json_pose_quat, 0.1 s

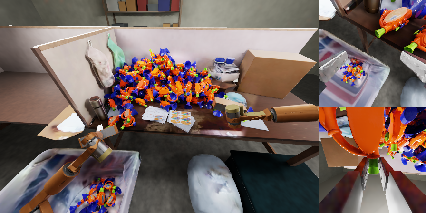R 970 -431 173, 91 -36 -19, 37 93 6, 13. L 779 321 58, 59 28 -76, 47 -88 4, 84. Base. Camera 401 -1 601, 76 0 -66, 0 -100 0
{"right": {"position": [0.970, -0.431, 0.173], "rotation": [0.627, 0.164, 0.755, -0.099], "gripper": 0.013}, "left": {"position": [0.779, 0.321, 0.058], "rotation": [0.064, -0.907, -0.233, -0.344], "gripper": 0.084}, "base": [0.000, 0.000, 0.000]}

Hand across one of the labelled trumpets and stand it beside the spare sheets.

{"right": {"gripper": 0.000}, "left": {"position": [0.814, 0.278, 0.078], "rotation": [0.057, -0.884, -0.190, -0.423]}}
